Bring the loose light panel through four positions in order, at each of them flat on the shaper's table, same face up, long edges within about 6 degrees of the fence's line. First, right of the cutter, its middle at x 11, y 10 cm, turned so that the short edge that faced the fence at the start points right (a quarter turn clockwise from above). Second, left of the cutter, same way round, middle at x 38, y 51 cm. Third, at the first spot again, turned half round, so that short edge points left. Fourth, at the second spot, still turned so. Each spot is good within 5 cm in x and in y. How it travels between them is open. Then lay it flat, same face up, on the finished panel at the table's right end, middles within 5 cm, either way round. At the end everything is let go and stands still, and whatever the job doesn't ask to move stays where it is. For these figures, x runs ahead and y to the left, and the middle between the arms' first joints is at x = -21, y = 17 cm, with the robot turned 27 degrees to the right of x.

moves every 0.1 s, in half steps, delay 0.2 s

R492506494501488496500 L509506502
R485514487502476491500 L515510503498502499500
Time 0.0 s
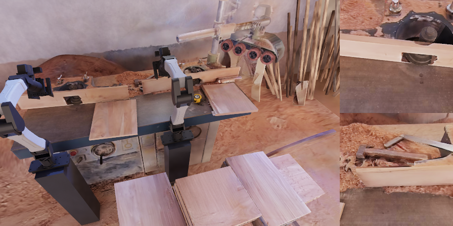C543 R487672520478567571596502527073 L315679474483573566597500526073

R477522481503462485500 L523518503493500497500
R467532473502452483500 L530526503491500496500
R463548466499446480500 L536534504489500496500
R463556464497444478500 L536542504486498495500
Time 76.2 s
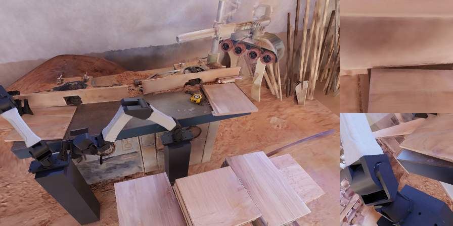C543 R361707391405523523532560573073 L256729488506576565599489504074

R500548500483512508500 L639546445460510470500
R502550500487510505500 L627548447463508472500
R502556501485512508500 L639542445461512472500
R505558503485512508500 L635544446461512472500
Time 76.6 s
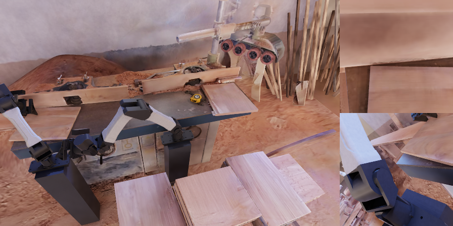C543 R360706392405519526532566568073 L264729488509579561599489501074

R507562504481516508500 L647542443459512475500
R509560502485512506500 L627544447463510476500
R513562501485512506500 L638546447461510474500
R515564501485512506500 L631546446462510476500
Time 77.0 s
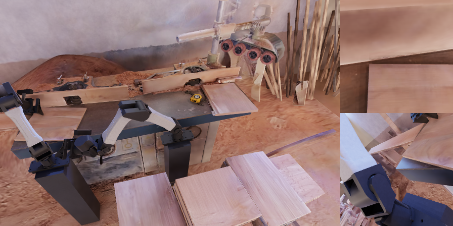C543 R359707394406516530532571562073 L274729488512583555599489496074

R516568500481512508500 L639542443462512478500
R519576502481514508500 L653542441460514479500
R521576501486510503500 L630546443462510478500
R523576501486510503500 L617538439464508480500
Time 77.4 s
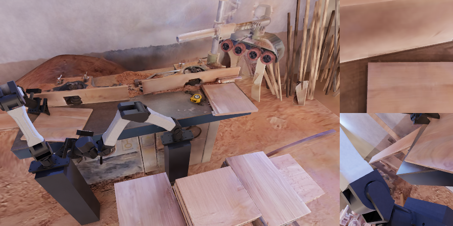C543 R359707395407512535531578555073 L286730488515585550599489490074

R523572503485510506500 L642544438460512481500
R523568501487508505500 L634544442463512482500
R522570499492506500500 L637542443462512480500
R522568497495504497500 L624542440464510480500
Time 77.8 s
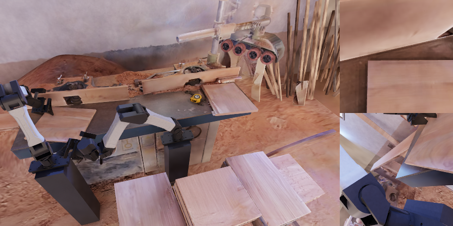C543 R359709396408510538529582549073 L290730488516586548599489488073

R523570501492506500500 L625542440464512478500
R525572500490508502500 L604542436467506481500
R530582505485512506500 L616540436466510485500
R535590508480514509500 L633534436466514485500
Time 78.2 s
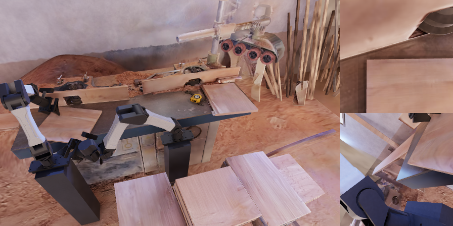C543 R360709396409508541527585545073 L302730489518588543598488483074

R532582507483512506500 L633536436465514484500
R533580511481512508500 L637534435466516485500
R536572512478514511500 L628538435467514481500
R541574517475516516500 L612538433467510483500
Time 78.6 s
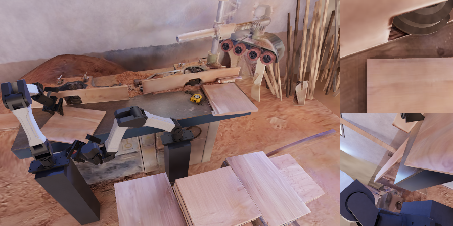C543 R362713398411506545525589538073 L309729489518589541597490479073

R545580518473518517500 L602534435469508483500
R545580518477516516500 L558508443474502488500
R545574516478516513500 L525476449480498494500
R543566517480514513500 L508448457483496498500
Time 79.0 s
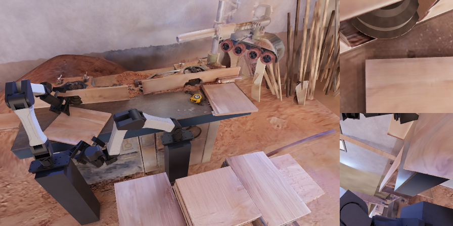C543 R364717400414504551520594526073 L319730488521590537596489473073

R538558514484510510500 L504446464485496499500
R540560513484510512500 L496428474492494500500
R542566515484510510500 L487422478499492502500
R547572516484510510500 L480416478500490502500
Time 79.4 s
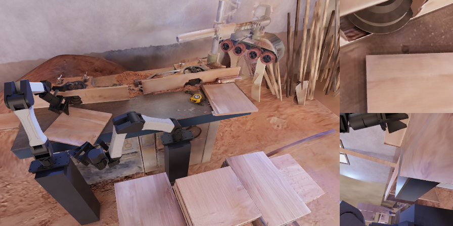C543 R367719402417502556514598517073 L320725486521592534596488474074

R544568512487508507500 L483436481499490502500
R544566514487508507500 L459452475503484503500
R547564516486510510500 L442468464507480504500
R549566517484510512500 L430474457509476504500
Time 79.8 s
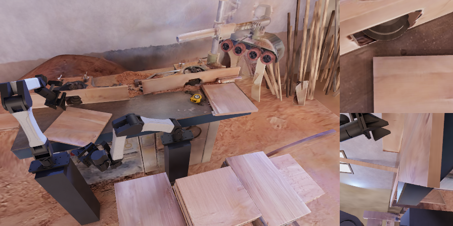C543 R370722404420500560508599510073 L318714486519591537596490475074

R545564524487510507500 L423478452514474505500
R538560532493510504500 L423482461518476506500
R531550536494510501500 L431488469520480506500
R527546535496508501500 L435488476520482506500
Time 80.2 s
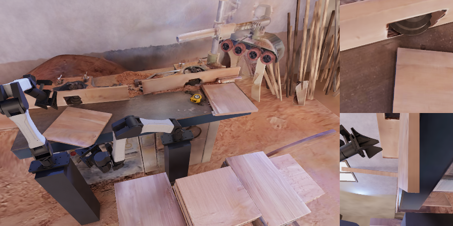C543 R373724406423499564503600504073 L307709480512589544599493487074

R525548537498508499500 L443486485520486506500
R525550537499508496500 L452488489519490504500
R527550535499508496500 L461492491517492504500
R527550529501506494500 L469494491515494503500
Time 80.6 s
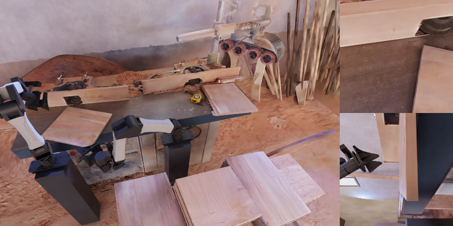C543 R373724409425499566500600503073 L296707476503585552600497499074

R525550521499504496500 L483500496511498502500
R525548521 L485502497509498502500
R525546519 L487504499509500502500
R525546521 L486504495508498500500
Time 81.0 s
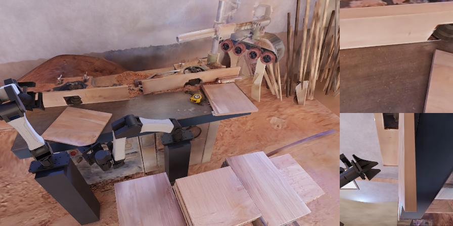C543 R373724411426499567501600503073 L290706475499582557600498504074

R525546521501504496500 L484504493506498501500
R525544521 L485504495506496501500
R525544519 L485504495506498501500
R525546519501504494500 L491508496506498501500
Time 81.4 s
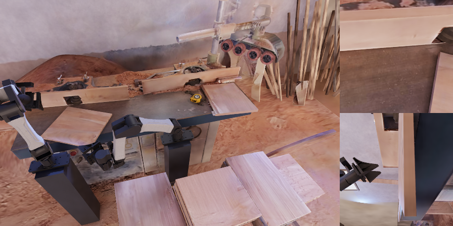C543 R374724413427499568501600502073 L288706475498580560600499505074

R525546517501504494500 L495510495
R524546515501502494500 L501512498
R524546515501502494500 L502512500
R524546513501502494500 L502512501
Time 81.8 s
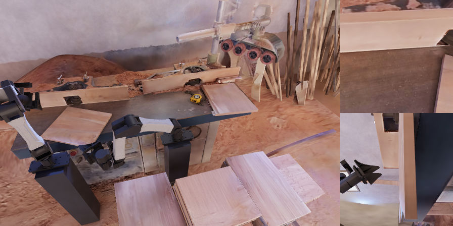C543 R374724413427499568500600502073 L286706475496579561600500507073

R500500500500500500500 L500500500500500500500
R500500500500500500500 L500500500
R498492499
R498490499
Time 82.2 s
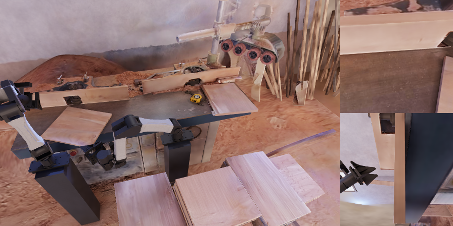C543 R375727414427500569503600503073 L286706476495578562600500507073

R498492499
R498490499
R498492499
R498492499
R498492499
R498492499
R498492499 L501504498
R498492499 L501504498
R498492499 L501504498
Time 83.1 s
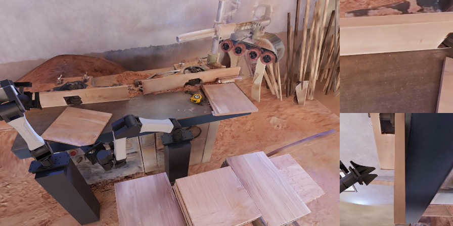C543 R375727414427500569503600503073 L285705476495578562600501507073

R498492499 L502504500
R498492499
R498492499
R498492499
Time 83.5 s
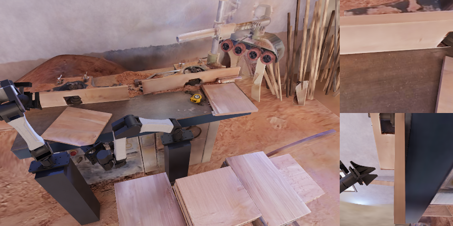C543 R375727414427500569502600503073 L286706476496578562600500507073

R498492499
R498492499
R498492499
R498492499
R498494499
R498494499
R498494499
R498494499
R498494499
R498494499
R498494499
R500496498
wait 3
R496502519500506500500 L479486482506496501500
R495504540500510500500 L459470466511492502500
R494504543500512500500 L457466465511492502500
R493508559500516500500 L458458461513492503500
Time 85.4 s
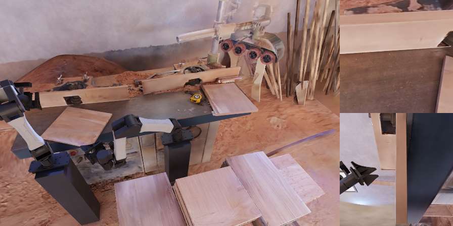C543 R375727415428500569502600503073 L284706475495578562600500508073

R495510565500518498500 L467446465515496505500
R497514566500516498500 L482446477514500505500
R501516566499516496500 L490452486512502505500
R502518559501514496500 L504462499510504506500
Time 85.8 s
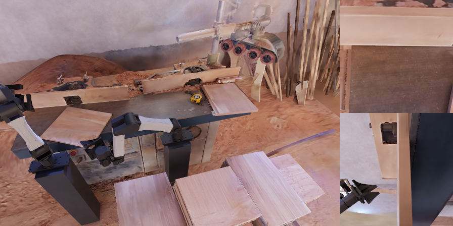C543 R374726424433499574501600502073 L276704469491577563599498515073

R504516551501514496500 L508468500509506504500
R505516532501510496460 L510470498507504504500
R506518517501506496460 L510470498507504504500
R506518507501504496460 L508474498507502504500
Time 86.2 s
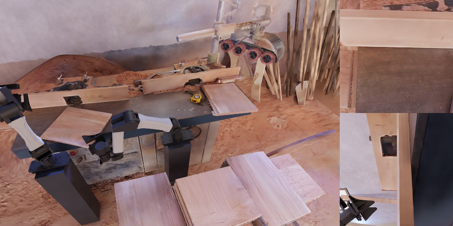C543 R373726433438499578501600502067 L275702468491576565599499516073

R505518503501502496462 L504486499
R505516503499502496483
R505514503500502498489 L501510498
R505514503500502498490 L500510498
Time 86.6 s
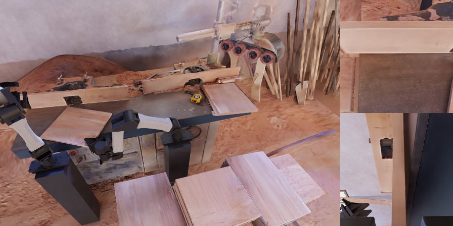C543 R373726434439499579502600502011 L276697468489573568599501514073

R505514503501502496490 L499510496
R506488499500502502490 L500510498
R506462492499502506490 L500510498
R509434488500502510490 L500510498
R513406487498502517490 L500510498
R515382484499502521490 L500510498
R516358482496502526490 L500508498
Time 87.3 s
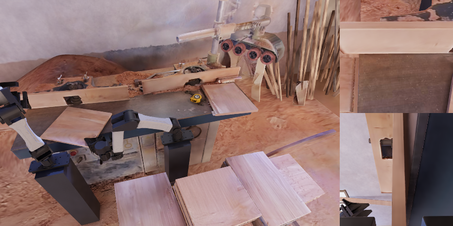C543 R373726434439500579502600502011 L276697468490573568599501514073

R516336482495500532490 L500506498
R511344485492500535490 L498504500
R503358487489498540490 L498504500
R503358487486498544490
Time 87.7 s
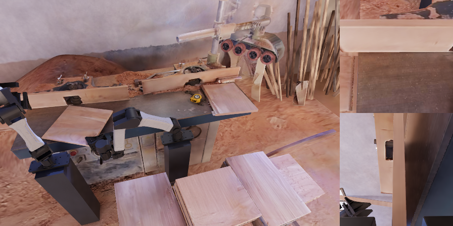C543 R376721433439500580507600506011 L276698468490573568599500514073

R513342487487496542490
R513344487486496544490
R509344488484498547490
R501354487481498552490
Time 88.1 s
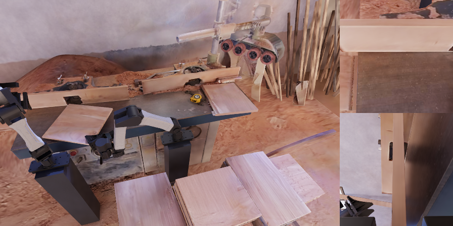C543 R378717432440499580510599508011 L276698468490573568599500514073

R511342487483496549490
R511348487484496547490
R509350488484496547490
R503358487483496549490
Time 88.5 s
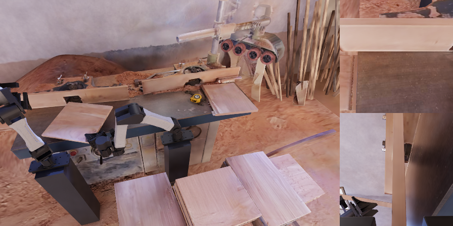C543 R379713432440499580510599509011 L276699468490573567599500514073

R511350487483496549490
R511358487482496547490
R522338491484496547490
R519342492482496547490
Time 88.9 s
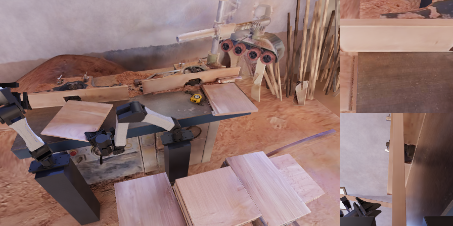C543 R379709432440498580509599509011 L276699468490573568599500514073

R514354490482496547490
R519352492482496547490
R522354491484494545490
R529352491485494542490
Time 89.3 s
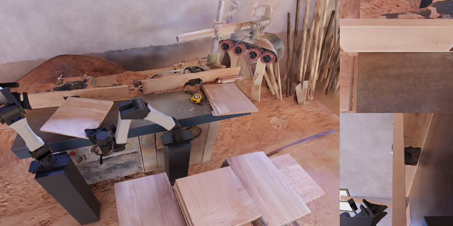C543 R381703432441498581507599508011 L276698468490573568599501514073

R520356489486494544490
R514366490484494545490
R517372492483494543490
R519376492485494542490
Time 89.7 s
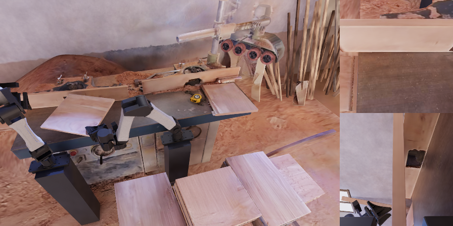C543 R384698433441497581507599509011 L276698468490573568599501514073

R521374493485494542490
R520370491484494545490
R520370491484492545490
R520370491484492545490
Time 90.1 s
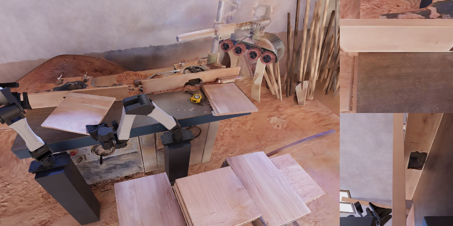C543 R385696433442497581508599509011 L276699468490573568599501514073

R519374492483492543490
R517380492483492543490
R514388490485492541490
R512394489485492541490
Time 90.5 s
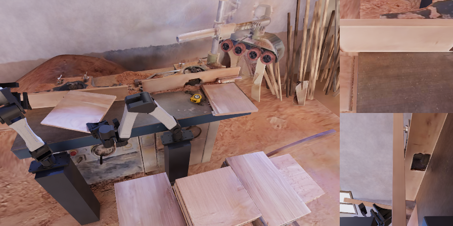C543 R387692434442497581507599509011 L276699468490573568599500514073

R510398489485492541490
R510398489483492543490
R510396489483492543490
R509394488483492543490
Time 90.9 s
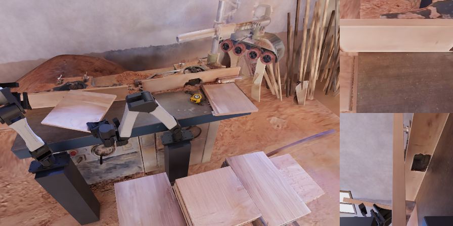C543 R387691434442497581508599509011 L276699468490573568599500514073

R508398490483492543490
R506412490485494541490
R503434495487494534490
R501458496490496527490
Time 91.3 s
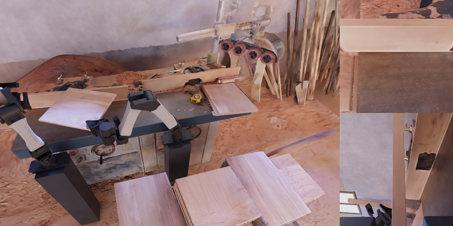C543 R388685433441496581502600507011 L276699468490573568599501514073

R499474496494496518490
R497480497497496513490
R497486497498496511490
R495490495499496506490
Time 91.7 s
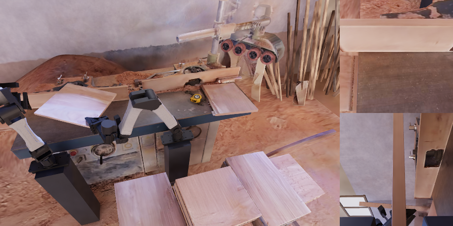C543 R389680433442493581492600503011 L276699468490573568599501514073

R495498495
R493504496
R493506496
R493506496
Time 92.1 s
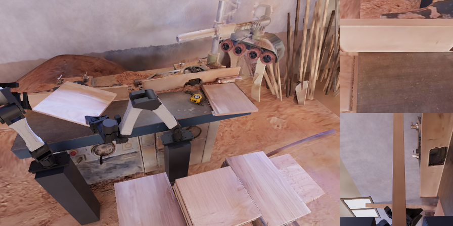C543 R389678433442492581487599501011 L276699468490573568599501514073

R495506497
R496508499
R496508501
R498508500
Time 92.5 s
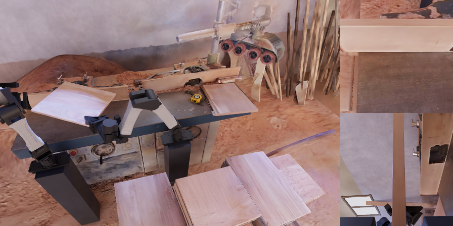C543 R389678432440491580487599501011 L276699468490573568599501514073

R498508500
R516500523501504496490
R534494548501508496490
R535494545501508496490
R550486564501512496490
R557474577500516498490
R567470585500516500490
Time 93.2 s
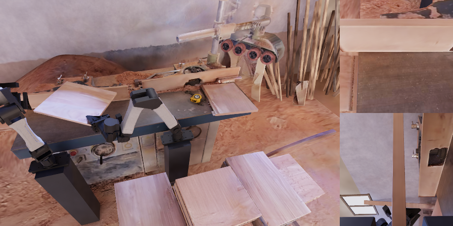C543 R391679435440491580489599503011 L276699468490573568599501514073

R554474565498514500490
R554478563498514500490
R556484563498514500490
R566488573500516498490
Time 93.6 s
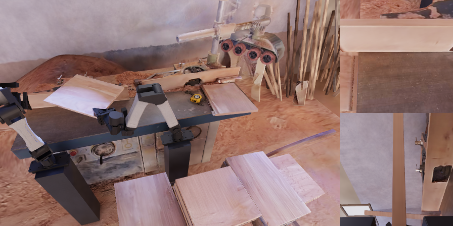C543 R398674447447491584489599504011 L276699468490573568599501514073

R558492562500514498490
R560490570498518499490
R564490569498518499490
R570492572498520499490
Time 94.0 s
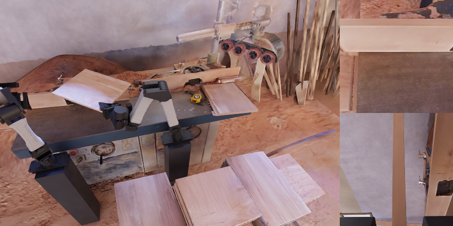C543 R405672455452491587489599504011 L276699468490573568599501514073

R562496561498516499490
R562498561498518499490
R566500561498518499490
R573502567498520499490
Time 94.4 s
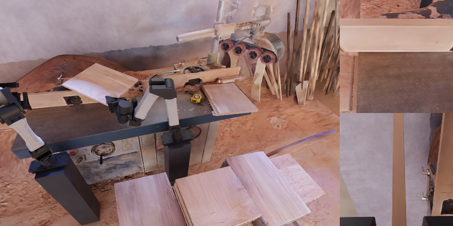C543 R413668465460491591489599505011 L276699468490573568599501514073

R563504557498518499490
R567502558498520499490
R569502556498520499490
R578502562497522497490
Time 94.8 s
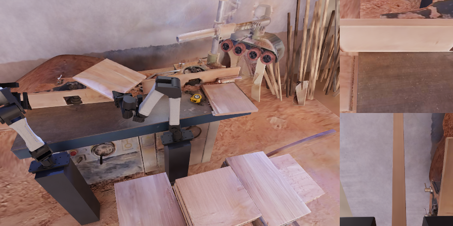C543 R421667475468490594489599506011 L276699468490573568599501514073

R568504552497520497490
R570502551498520499490
R571502547498520499490
R578504551498522499490
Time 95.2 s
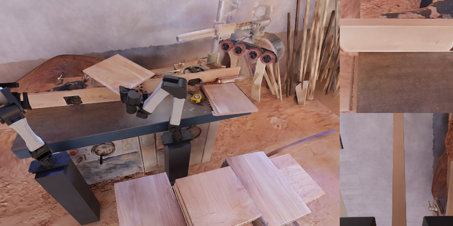C543 R430664483478490597490599508011 L276699468490573568599501514073

R566506544498520499490
R570504545498520499490
R573504540498518499490
R582504544497520497490
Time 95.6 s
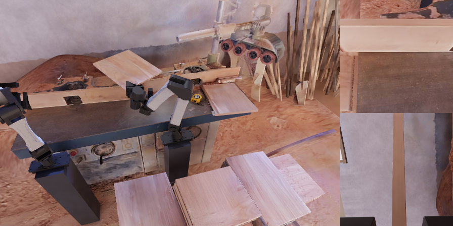C543 R440661491488489599489599509011 L276699468490573568599501514073

R571506539498518499490
R570508535498518499490
R571512531497514497490
R578512533497514495490
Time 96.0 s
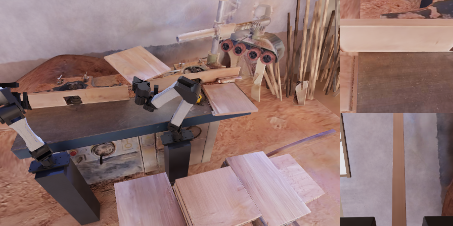C543 R451657498499489599488599511011 L276699468490573568599501514073

R567512530497512495490
R570512527497514497490
R569516523497514497490
R575518523497512495490
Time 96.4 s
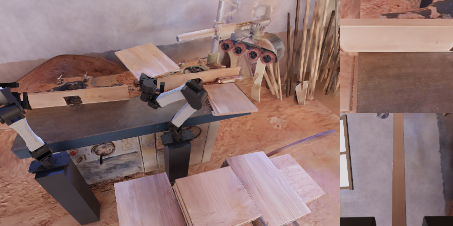C543 R463655503508488599490599513011 L276699468490573568599501514073

R564518520495512497490
R570518516496512499490
R572518516498512499490
R580518516498514499490
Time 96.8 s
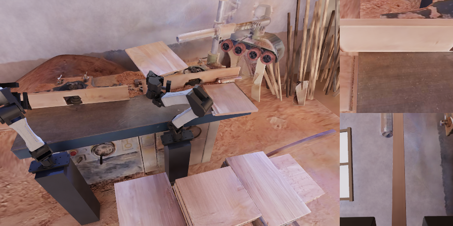C543 R474653507516488598492599513011 L276699468490573568599501514073

R569518513498512500490
R572516508499514502490
R575514505499514502490
R583512503501516504490
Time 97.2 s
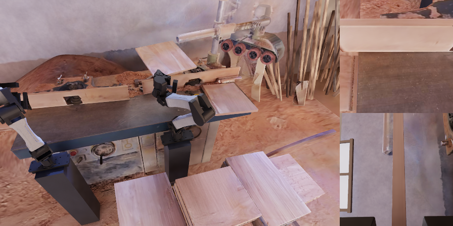C543 R487653509523488596495599513011 L276699468490573568599501514073

R570510502501514506490
R574508499503516505490
R578504498503516505490
R587502496506518507490
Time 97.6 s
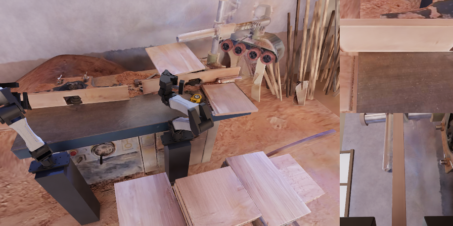C543 R499654510531489594498599512011 L276699468490573568599501514073

R573496495508516508490
R574490493512518507490
R578484492514518507490
R585476492518518506490
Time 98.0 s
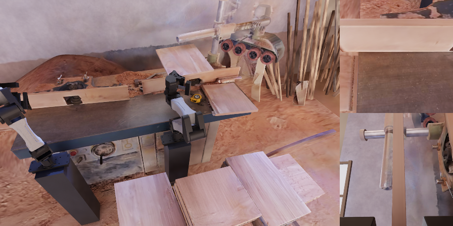C543 R511656510539491592501600510011 L276699468490573568599501514073

R571470489520516508490
R572460493524516505490
R575450497529512499490
R581440504532508497490
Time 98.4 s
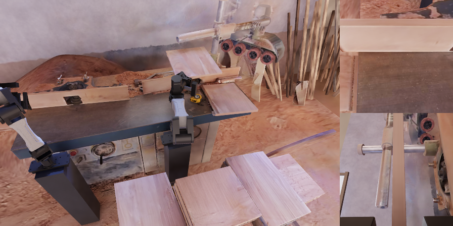C543 R523658511547493588502600507011 L276699468490573568599501514073

R564438503532508497490
R564430499535504492490
R565416497540500485490
R573404497542496480490
